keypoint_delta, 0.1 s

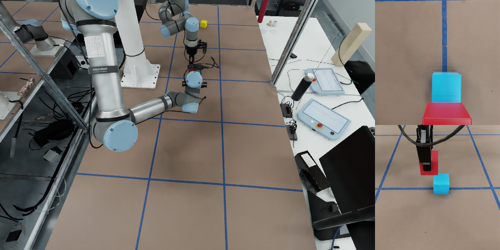R 41 845 878, 5 76 65, 100 0 -8, 87. L 24 894 1130, 0 100 0, -7 0 -100, 50. Camera 1012, -1 82 57, 100 1 0

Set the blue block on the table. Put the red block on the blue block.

R500500500495500500504500499 L518508497502499539497499460
